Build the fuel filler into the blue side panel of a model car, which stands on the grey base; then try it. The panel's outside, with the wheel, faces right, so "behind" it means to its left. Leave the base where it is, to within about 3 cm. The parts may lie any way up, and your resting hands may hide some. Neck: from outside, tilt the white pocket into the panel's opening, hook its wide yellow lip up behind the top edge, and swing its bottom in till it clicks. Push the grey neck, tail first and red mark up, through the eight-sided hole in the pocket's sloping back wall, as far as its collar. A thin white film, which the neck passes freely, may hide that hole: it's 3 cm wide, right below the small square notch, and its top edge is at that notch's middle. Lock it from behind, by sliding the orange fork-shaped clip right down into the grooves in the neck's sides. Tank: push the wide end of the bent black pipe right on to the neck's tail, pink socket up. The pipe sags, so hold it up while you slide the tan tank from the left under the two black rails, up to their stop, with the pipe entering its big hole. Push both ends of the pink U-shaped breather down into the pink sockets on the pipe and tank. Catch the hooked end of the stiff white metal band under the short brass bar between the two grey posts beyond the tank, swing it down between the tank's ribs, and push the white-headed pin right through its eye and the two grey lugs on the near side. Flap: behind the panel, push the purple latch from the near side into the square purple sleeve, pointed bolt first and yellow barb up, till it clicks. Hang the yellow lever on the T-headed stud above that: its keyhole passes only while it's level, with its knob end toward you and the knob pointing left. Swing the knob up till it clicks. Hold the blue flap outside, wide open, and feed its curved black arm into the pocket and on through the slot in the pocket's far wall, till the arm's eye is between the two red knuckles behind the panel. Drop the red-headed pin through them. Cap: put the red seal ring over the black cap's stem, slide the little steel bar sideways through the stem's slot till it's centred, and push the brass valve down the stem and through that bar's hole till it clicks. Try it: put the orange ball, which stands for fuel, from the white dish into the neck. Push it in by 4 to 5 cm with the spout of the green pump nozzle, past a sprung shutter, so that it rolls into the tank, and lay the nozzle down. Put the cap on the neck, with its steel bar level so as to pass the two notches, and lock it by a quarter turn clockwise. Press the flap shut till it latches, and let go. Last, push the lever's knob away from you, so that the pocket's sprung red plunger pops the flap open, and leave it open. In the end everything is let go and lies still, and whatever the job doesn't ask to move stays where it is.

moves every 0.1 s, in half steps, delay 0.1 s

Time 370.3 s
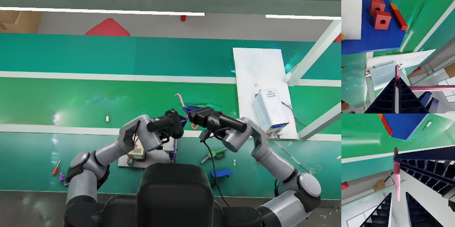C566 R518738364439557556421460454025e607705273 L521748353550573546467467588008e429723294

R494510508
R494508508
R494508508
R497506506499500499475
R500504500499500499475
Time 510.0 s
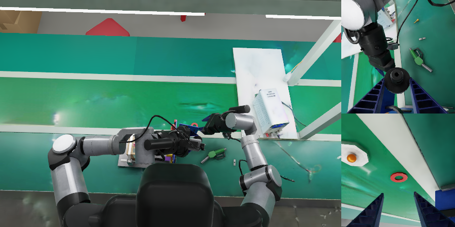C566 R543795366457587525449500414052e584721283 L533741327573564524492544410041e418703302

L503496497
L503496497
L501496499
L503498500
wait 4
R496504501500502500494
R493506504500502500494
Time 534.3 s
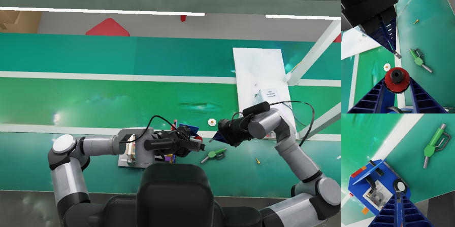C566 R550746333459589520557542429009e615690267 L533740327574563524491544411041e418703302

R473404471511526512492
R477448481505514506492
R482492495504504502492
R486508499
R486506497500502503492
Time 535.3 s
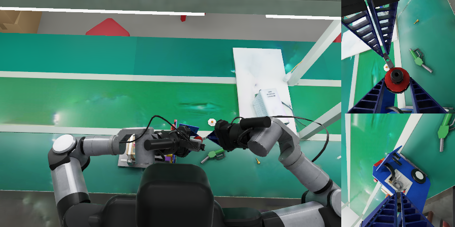C566 R542736330457585531543549424009e618685262 L533740327574563524491544411041e418703302

hold
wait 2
R494500500503498500492
R492500500507494499492
R492502497504496499492
R493500495
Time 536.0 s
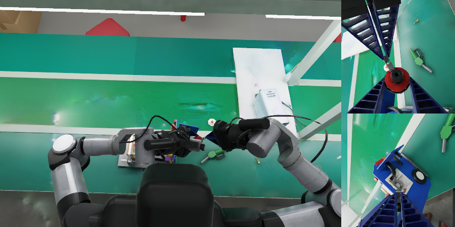C566 R541736330457584533545551427009e618686262 L533740327574563524491544411041e418703302

R492500494
R492500497
R490500495
R489500494
R489500494
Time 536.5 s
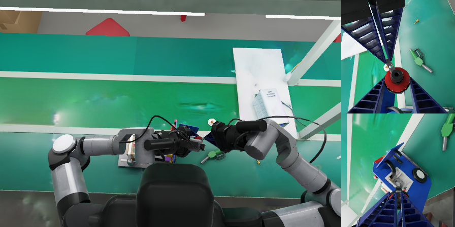C566 R539736328457584533544551426009e618686262 L533740327574563524491544411041e418703302

R489500494
R489500494
R489500494
R489500494
R488500492
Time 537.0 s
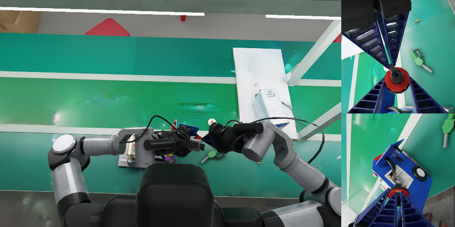C566 R536736327457584533544551426009e618687263 L533740327574563524491544411041e418703302

R489500494
R490500495
R494500497
hold
hold
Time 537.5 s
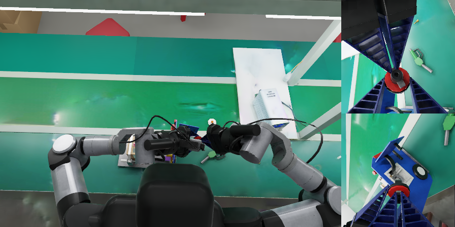C566 R535736326457584533544551427010e617687264 L533740327574563524491544411041e418703302

hold
R499500499500500500514
R500500500500500500509
R500500500500500500506
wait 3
R512480492
R523458484
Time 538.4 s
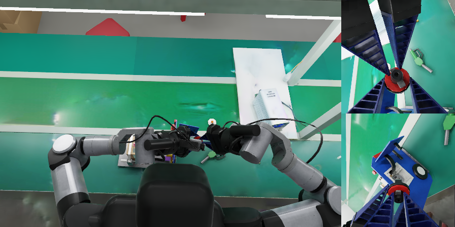C566 R535735325457584532544551426018e618686261 L533740327574563524491544411041e418703302

R543482488510490496525
R558518490519480494525
R563540486516480494513
R560542488516480494500
R547534492513486496500
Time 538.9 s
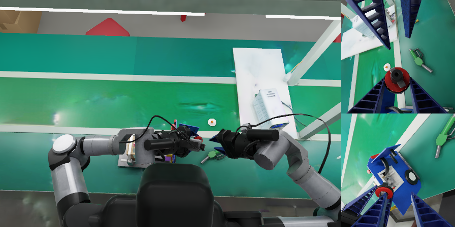C566 R549738322455582536559558443042e621682247 L533740327574563524491544411041e418703302

R548532494513488493500
R557538494516484491500
R551534494513486493500
R551534494513488491500
R556538492516484488500
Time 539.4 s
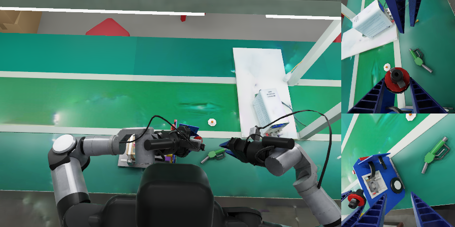C566 R561747320455579541570560461042e621690235 L533740327574563524491544411041e418703302

R551536491513486491500
R553536492512488489500
R558540493515486486500
R553536492513488488500
R553534492510488488500
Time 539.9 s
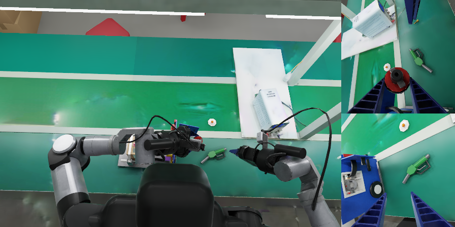C566 R574757318457578545581556481042e618696226 L533740327574563524491544411041e418703302

R558538493512484484500
R553536492509488486500
R551536491509488486500
R557540491511484482500
R550536492508488485500
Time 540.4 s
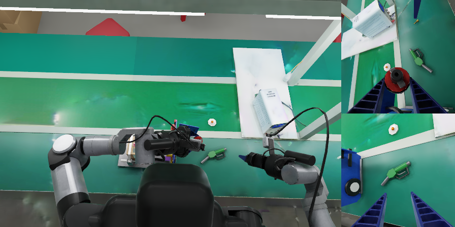C566 R587766316461579547590544500042e616699222 L533740327574563524491544411041e418703302

R549536491508488485500
R556540490509484481500
R550536489506488483500
R550536489505488482500
R557542488505484479500
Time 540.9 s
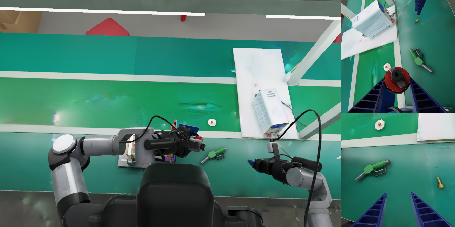C566 R600775314468581549595528516042e614701220 L533740327574563524491544411041e418703302

R547536489504486483500
R546532493504486483500
R547534492502486482500
R544532492501488483500
R526518495502494490500
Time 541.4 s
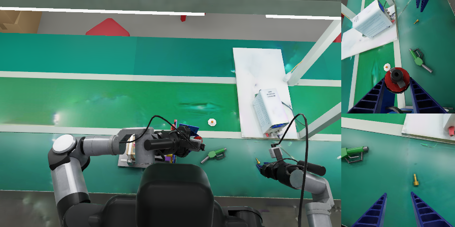C566 R612784312475584547595512530042e614702220 L533740327574563524491544411041e418703302

R521514497502496493500
R523516495500492492500
R523516495499494490500
R519512497500494492500
R514510498500494494500
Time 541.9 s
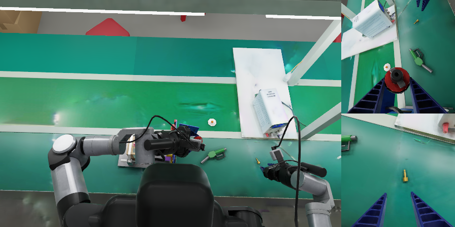C566 R617787311478586547593504536042e614703221 L533740327574563524491544411041e418703302

R513508499499498496500
R511508498500498494500
R513508499500496494500
R512508495
R510506496500498497500
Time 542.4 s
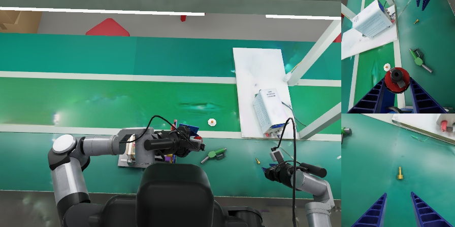C566 R620789311480586546592501538042e614704222 L533740327574563524491544411041e418703302

R506504497
hold
hold
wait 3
R495522510499500499486
R493542520499502499486
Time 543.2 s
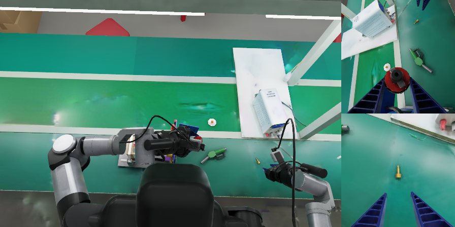C566 R620793312481587546592499539032e613705223 L533740327574563524491544411041e418703302

R491526517501502501493
R494522514
R494528517
R492528515
R495520515
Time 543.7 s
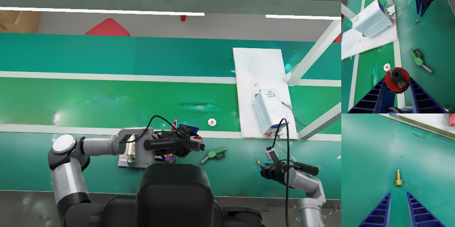C566 R618800315481587546592500538029e612710227 L533740327574563524491544411041e418703302

R495516513
R497514511
R498510507
R498506507
R498508507
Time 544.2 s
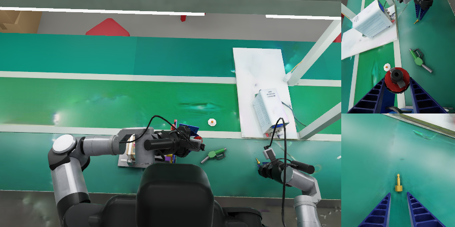C566 R618803317481587546592500538029e611713230 L533740327574563524491544411041e418703302

R497510508
R497510508
R498506507
R500502503500500500472
R500498503500502500472
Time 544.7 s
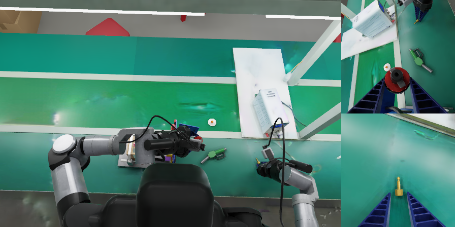C566 R617805318481587546592500538014e610714231 L533740327574563524491544411041e418703302

R500498503500500500486
R497498503500500500490
R499498501500500500490
R499498501500500500490
hold
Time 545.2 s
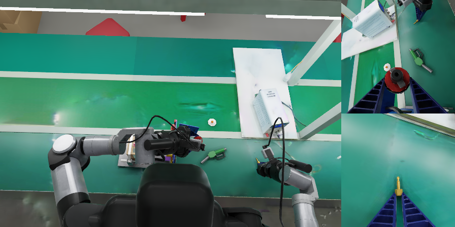C566 R617805318482587546593500538011e611713231 L533740327574563524491544411041e418703302

hold
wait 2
R497472500
R494444500496500501490
R476434503488506508490
R455438501481512515490
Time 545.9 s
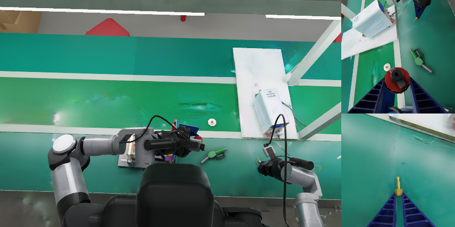C566 R615797317480589542594505534011e613709232 L533740327574563524491544411041e418703302

R442440505478512517490
R440440506475514517490
R436442504474514519490
R436442504474512519490
R438444503475514517490
